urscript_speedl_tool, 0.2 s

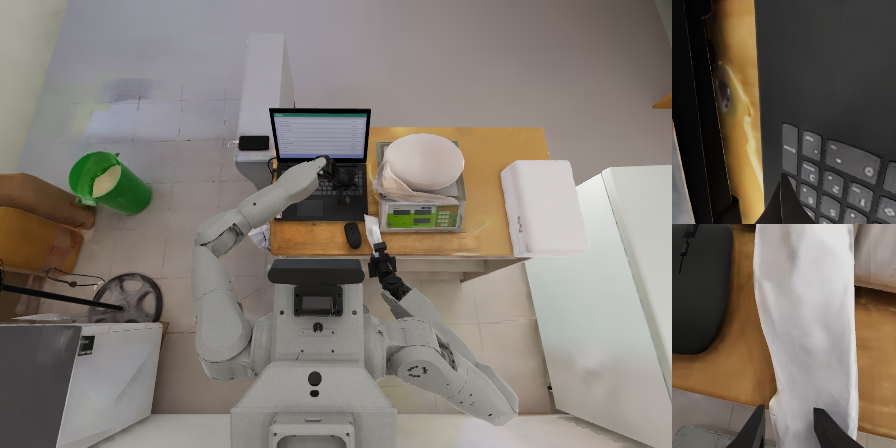R 155 1228 266, -16 70 69, 97 0 22, 24. L 82 1198 537, 61 80 -1, -79 61 1, 0. Camera 1338, 0 95 30, 100 0 0

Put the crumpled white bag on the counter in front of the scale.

speedl(in_tool([-0.011, 0.052, -0.019, 0.46, -0.01, -0.51]), a=5) # right
rq_move(206) # right
speedl(in_tool([0.000, 0.000, 0.000, 0.00, 0.00, 0.00]), a=5) # left
rq_move(255) # left
